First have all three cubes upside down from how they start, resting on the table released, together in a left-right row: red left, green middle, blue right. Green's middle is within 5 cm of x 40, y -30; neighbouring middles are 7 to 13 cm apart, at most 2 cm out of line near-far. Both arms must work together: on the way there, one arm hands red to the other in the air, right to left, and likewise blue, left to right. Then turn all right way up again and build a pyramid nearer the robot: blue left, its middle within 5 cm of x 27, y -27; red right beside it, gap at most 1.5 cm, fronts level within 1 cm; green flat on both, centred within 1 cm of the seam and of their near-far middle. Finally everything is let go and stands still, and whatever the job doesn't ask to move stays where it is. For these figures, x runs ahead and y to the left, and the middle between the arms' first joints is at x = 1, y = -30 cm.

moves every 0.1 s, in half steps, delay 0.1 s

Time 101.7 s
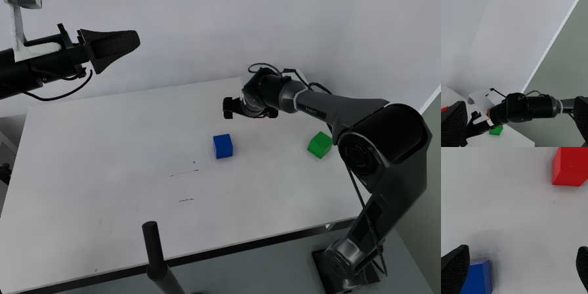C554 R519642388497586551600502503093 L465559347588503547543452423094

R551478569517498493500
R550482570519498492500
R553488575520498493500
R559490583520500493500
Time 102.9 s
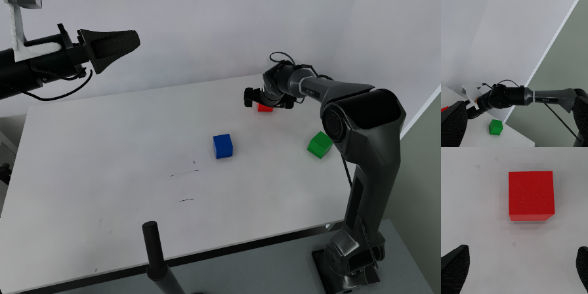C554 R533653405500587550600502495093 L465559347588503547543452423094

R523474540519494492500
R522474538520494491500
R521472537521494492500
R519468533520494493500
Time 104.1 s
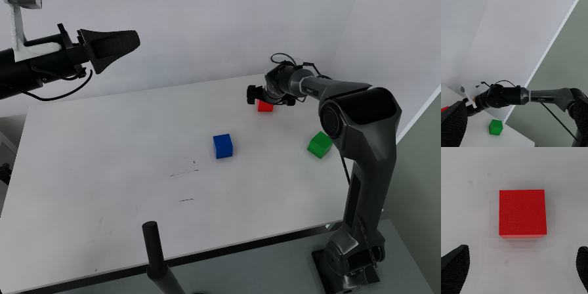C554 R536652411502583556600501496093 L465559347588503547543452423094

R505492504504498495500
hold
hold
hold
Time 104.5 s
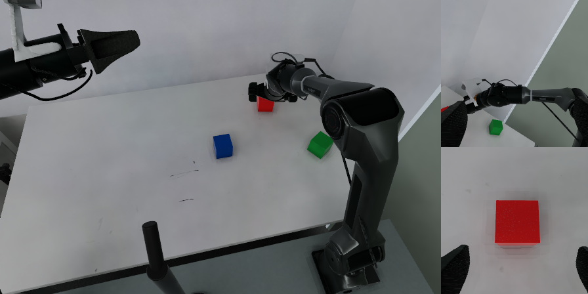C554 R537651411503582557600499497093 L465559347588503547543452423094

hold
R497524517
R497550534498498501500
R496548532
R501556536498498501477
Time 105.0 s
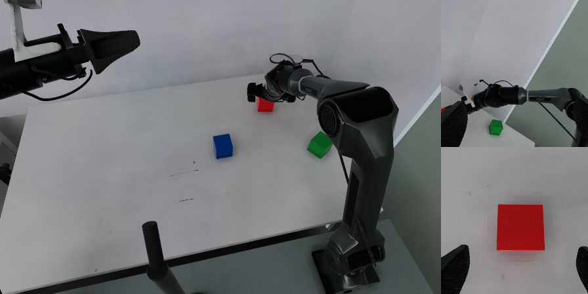C554 R536656414502582557600499497093 L465559347588503547543452423094

R501558543500498500477
R501554543503498500488
R501548536
R502528523500500500460
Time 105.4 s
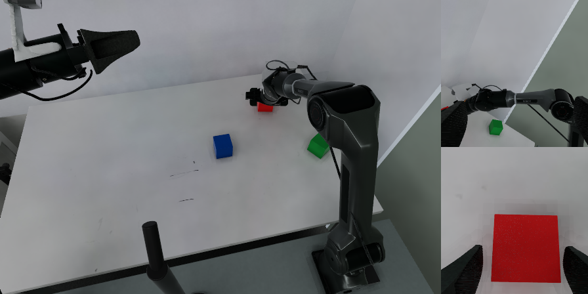C554 R536665420501582557600499499071 L465559347588503547543452423094

R502512516501502502460
R504502509501502502460
R505500507501502502460
R502484503495502511460
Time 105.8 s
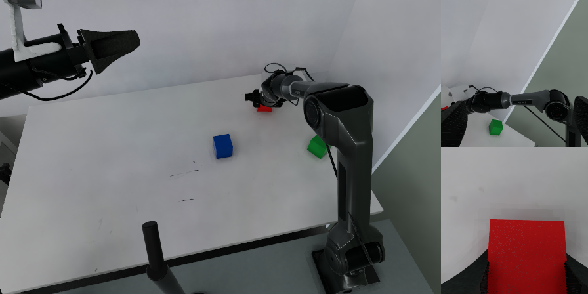C554 R536667421501582557600499499047 L465559347588503547543452423094

R501468502492502520460
R494446492486502532490
R487426485485504540490
R477412477484502546490
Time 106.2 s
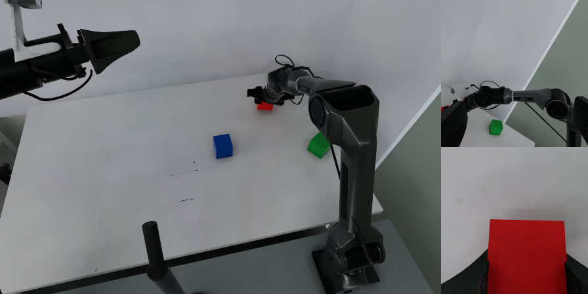C554 R536662420491586551599513496047 L465559347588503547543452423094

R468406472483502549490
R459406463481502550490
R454406456481502550490
R448404451481502550490
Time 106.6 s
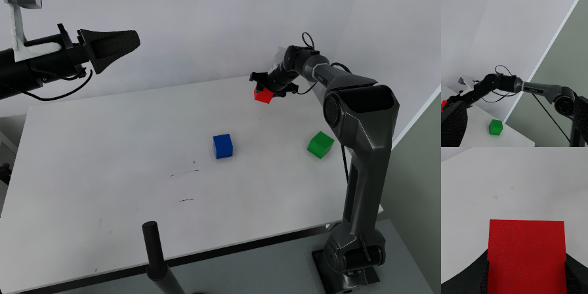C554 R531648415472586543593535492047 L465559347588503547543452423094

R445402446481502553490
R440400442479502554490
R434400439479502554490
R429398435478502555490
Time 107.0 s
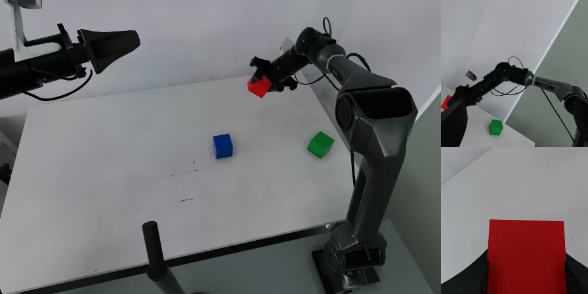C554 R525634407453581536583554485047 L465559347588503547543452423094

R426396430477502558490
R424396424476502559490
R422398421474500560490
R419398417472500561490
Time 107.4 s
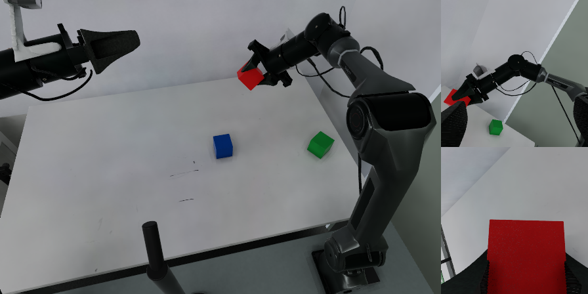C554 R516618398436570532567571478047 L465559347588503547543452423094

R415398415472498561490
R413394412471498562490
R409392410471496562490
R409390410469496564490
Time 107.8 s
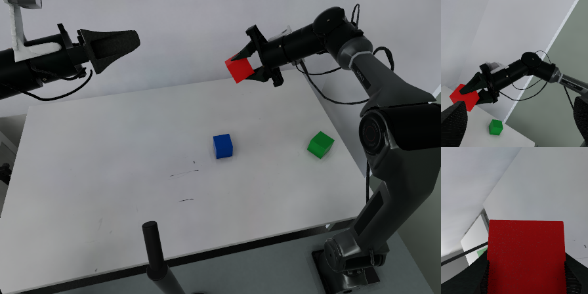C554 R507602386422555529547583468047 L465559347588503547543452423094

R409388410469494564490
R412388410469494564490
R414386414470494565490
R419384420470496565490
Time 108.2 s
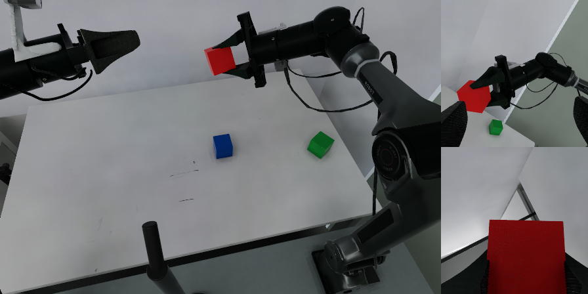C554 R495586373410536525524588459047 L465559347588503547543452423094

R421382423469498564490
R429388430470496561490
R436396437470496558490
R444410449471496552490
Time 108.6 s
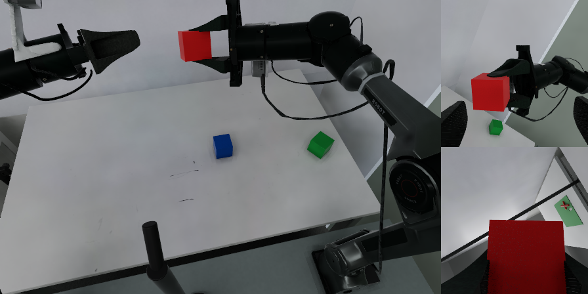C554 R484569361404514525501587451047 L465559347588503547543452423094

R451420459473496548490
R465448475478494535490
R479472488483492524490
R485488496486492518490
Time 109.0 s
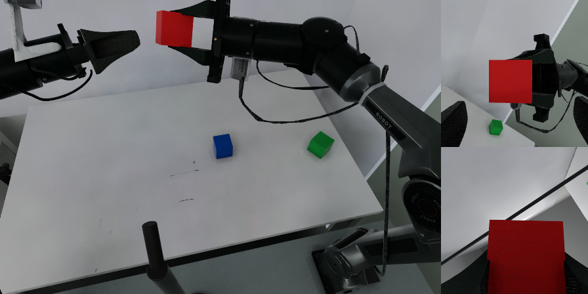C554 R479560356403501526487584447047 L465559347588503547543452423094

R487492499488492514490
R488492496488490514490
R488492496488490514490
R489494498489492513490
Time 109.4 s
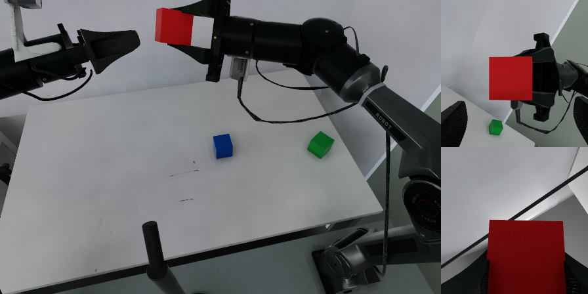C554 R479560356403500526485582445047 L465559347588503547543452423094

R492496499491494509490
R493496497495494506490
R497496495
R498496497
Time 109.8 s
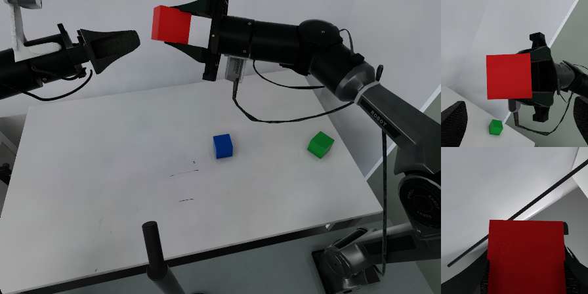C554 R478560357403497524484579441047 L465559347588503547543452423094

hold
hold
hold
L524500517
L549500534
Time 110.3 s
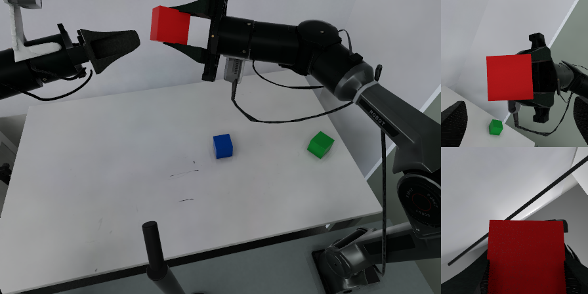C554 R478560356403497523484579441047 L467560348589503546542452423094

L545498532
L544496538503496500477
L552492539503496500477
L553490536503498500489
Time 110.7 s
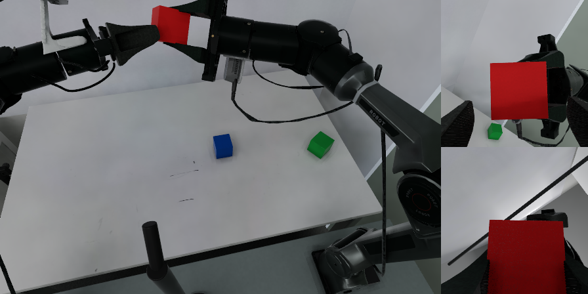C554 R478560356403497523484579441047 L474561354588503547542450424071

L545490529
L526490516504498502460
L517488503504500502460
L508486497504498502460
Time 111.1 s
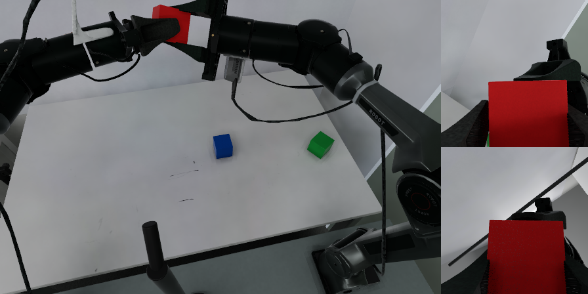C554 R478560357403497524483579441047 L480561358588503547542450424047

R501498494 L503490498504498502460
R503498493500500500540 L503490498504498502460
R503498493502500499540 L503490498504498502460
R526500489504500492540 L475482503507496507490
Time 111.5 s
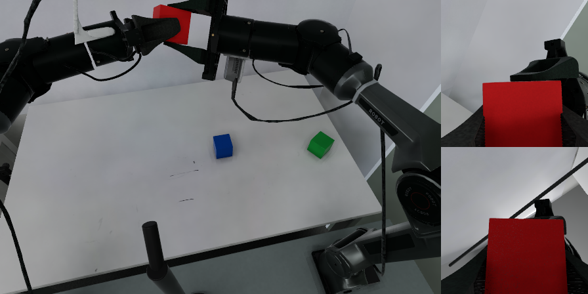C554 R478559357403497523483579441073 L480561359588503547542450424047

R549504490506500484521 L445470502511494512490
R547506494504502482506 L446472499510496510490
R546522506503506476500 L445496509508496519490
R547536518502512469500 L445518522507496527490
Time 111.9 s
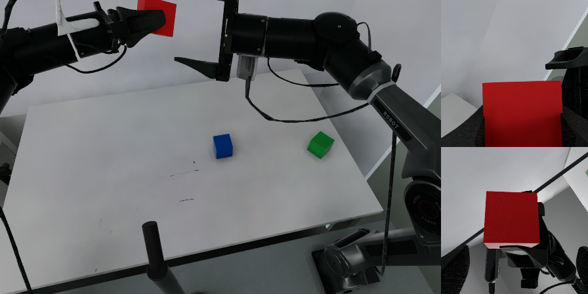C554 R484559353402504521491583444093 L473559361586506550548456424047

R545540525502514469500 L445526527508496529490
R545546532500516468500 L450544530504496529490
R547550538498518470500 L456554531504496529490
R549556541498520470500 L459562532505498531490
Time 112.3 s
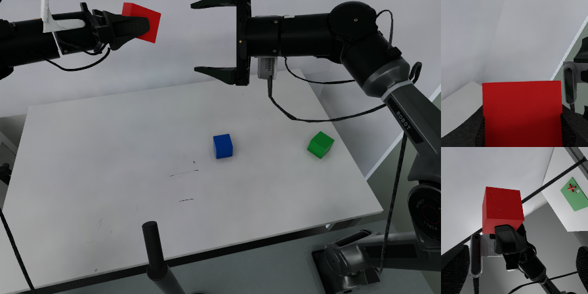C554 R490565354405521523505584446093 L464566366584520551555465424047

R551560545498522470500 L462568529503500532490
R552562546498524470500 L464570525503500532490
R555566549496526471500 L465570523503502532490
R542548542496522481500 L475542513505500521490
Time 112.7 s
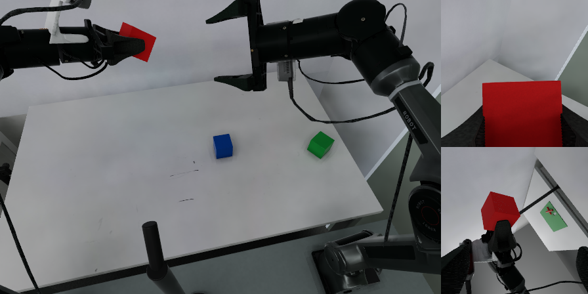C554 R497573357412536530516583446093 L459580371579535550559475424047

R543554540495522479500 L478544511504502519490
R550562543495522476500 L478554511503504522490
R558574547495524472500 L475570513501506526490
R546558541495520479500 L480552507499504520490
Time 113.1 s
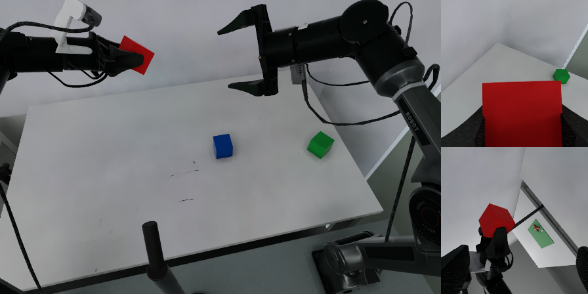C554 R503581360418547534522579444093 L456589373576544548560482422047

R548560540495522479500 L482556503498504518490
R553566541494522475500 L483562500498506521490
R564578545495524469500 L480576499497510524490
R552560539497522478500 L484554499498508518490
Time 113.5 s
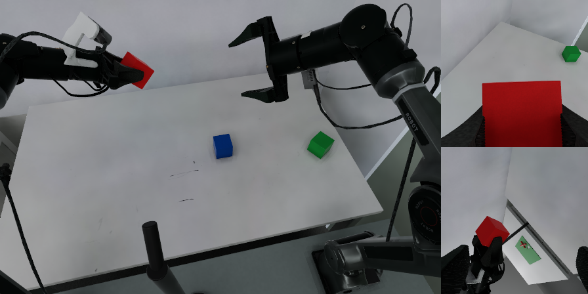C554 R509588362427558537529575440093 L453601375573553544558486420047

R554564538495522476500 L487556495498508518490
R561570538496522473500 L487562492499510520490
R571578541497524468500 L486574490499514523490
R557560536498520477500 L491554491498510518490
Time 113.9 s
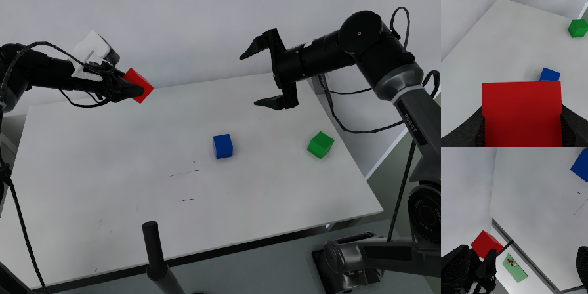C554 R516597364437568538535569436093 L451612375569561539555490417047

R560560536500520476500 L492556489499512520490
R565566537498520472500 L492562486498514521490
R575578537498522467500 L491574484497516524490
R561562535499520474500 L492554486498512518490
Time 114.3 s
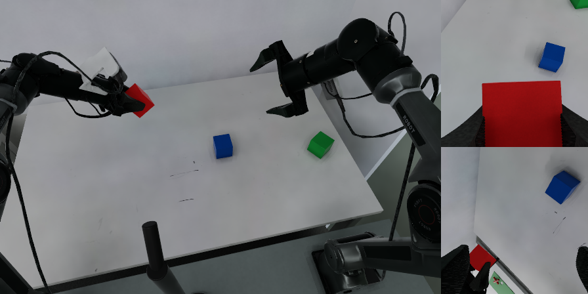C554 R523604365447576538540562433093 L449623374565569532550493414047

R565564533498518472500 L491554484499514520490
R571570531498518470500 L491562480499516520490
R581580531496518463500 L493574476497520524490
R565564530499516471500 L494554477498516518490
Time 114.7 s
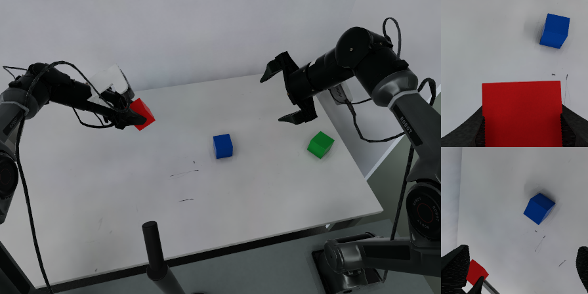C554 R530612365459583537545554429093 L448635373560575526544496410047

R567564529501516470500 L494554477499516520490
R575570526500514466500 L491560474499520523490
R583576524498514462500 L492570471497522524490
R589580522497512458500 L491576470497524527490
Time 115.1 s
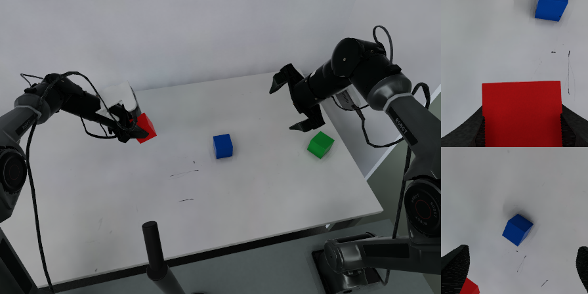C554 R537620365471589536549546426093 L448645370555581519536498407047

R593582520496512453500 L490576468497526527490
R586572518499510457500 L489562471499522526490
R588572516499508454500 L489558474500522524490
R588572514498504452500 L489558478501520526490
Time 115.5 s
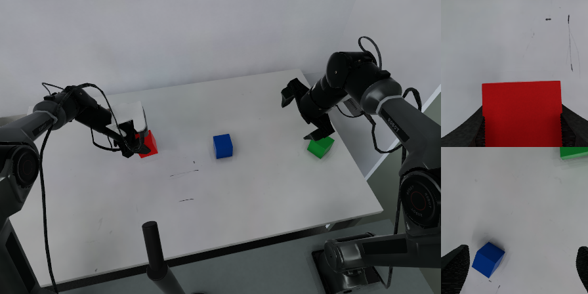C554 R547630365488594532553533422093 L447658367547587512526500403047

R574560514500502458500 L491542480502516520490
R572558515502498457500 L490534483500512514490
R575560516501496453500 L491528487501508509490
R578564516500494448500 L491520487500506507540
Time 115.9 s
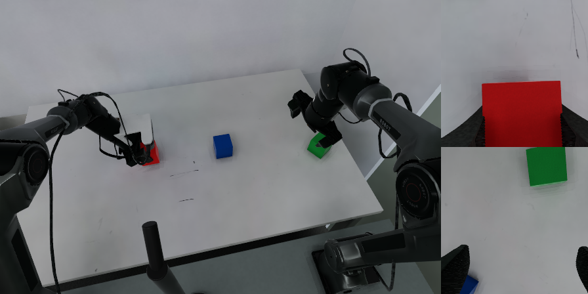C554 R555638365505596529557521420093 L448665366542590510520502402047

R574564518502492447500 L491510487499506506540
R562552522505490452500 L481474484501506504540
R552542525507488458500 L472448481501506504520
R542532524507488465500 L465434478501506504505
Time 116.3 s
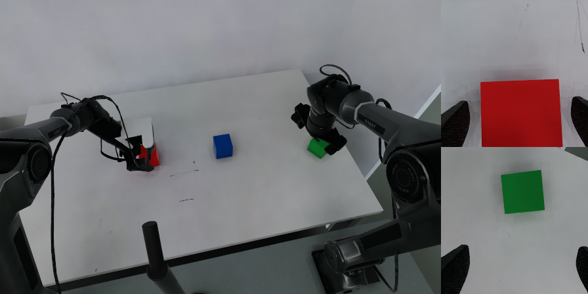C554 R562646366523594527561508421093 L447666366542590510520501402093

R535524522506488471500 L469440480501506504500
R531518520506488474500 L470446482499504506500
R527516518505488477500 L473452482499504506500
R526514519507488478500 L473454482500504507500
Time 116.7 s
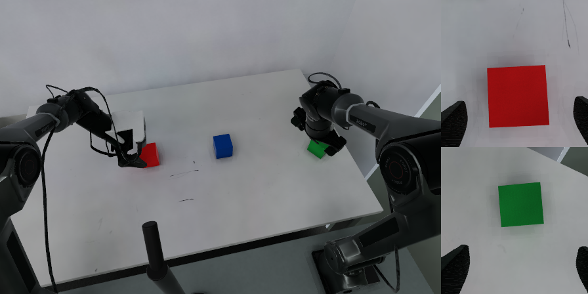C554 R564649367529591529562505422093 L444659365542590509519502402093

R524512517505488479500 L476458483500504507500
R523512515505488479500 L477462485499502506500
R525512514505488479500 L478466483
R525510514505488479500 L478468483
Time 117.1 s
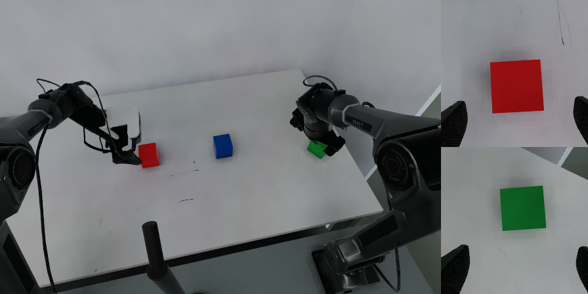C554 R564650368531590530563504422093 L442655365542590509518502402094

R525510514503488480500 L480468485500502507500
R522510514503488480500 L480468485500502507500
R522508514504488482500 L482474486502502506500
R524506513503488483500 L484480487
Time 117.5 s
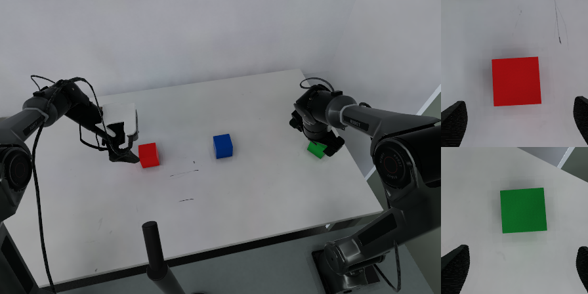C554 R564650368532590530563503423093 L441652364542590510518502402094

R523506511503490483500 L485482486
R523506511503490483500 L487486485499502506500
R523504511504490485500 L487486485499502506500
R520502511504490485500 L487486485499502506500
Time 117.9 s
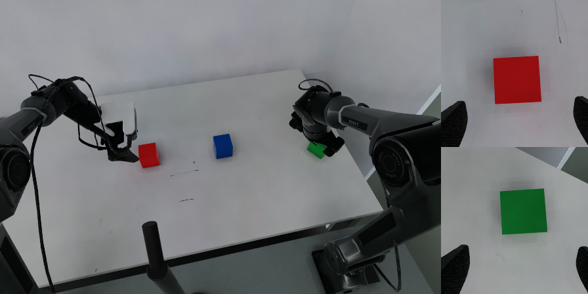C554 R565651368533589531564502423093 L441651364542590510518503402094

R517498510504490488500 L489490488
R515496507503492490500 L491496491
R511496505501496494500 L495500493
R507496503 L498502497
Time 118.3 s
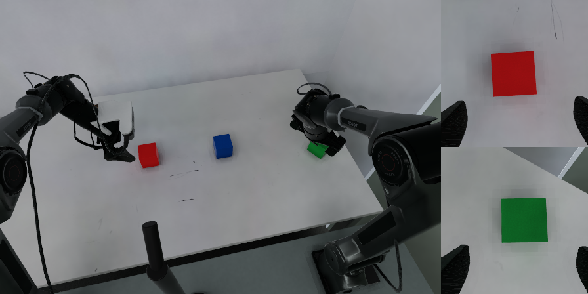C554 R566651370536587534567501426093 L439649363540591510517503402094

R504496502
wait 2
R513524511500498497500
R525550521
R523546518
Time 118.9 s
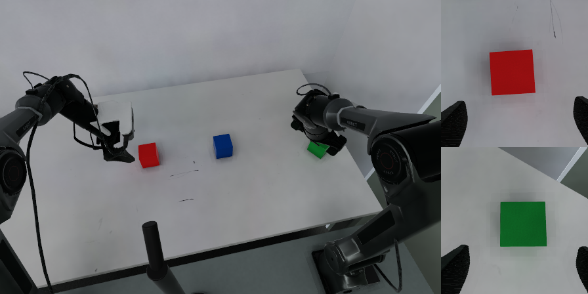C554 R568654371537587534568499427093 L439649363540591509517503402094

R523550518501500502477
R526554519501500502477
R524554517501500502488 L516474498500490490500
R522546514 L530448498502480479500
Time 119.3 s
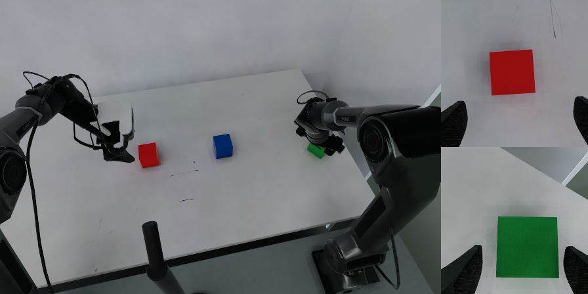C554 R572663375536586535570499428071 L439649363540591510518502402094

R513526508 L530450498502482479500
R508514501501502502460 L536438499503480476500
R506506498501504502460 L539432497502478472500
R505504497500504503460 L535440497501480474500
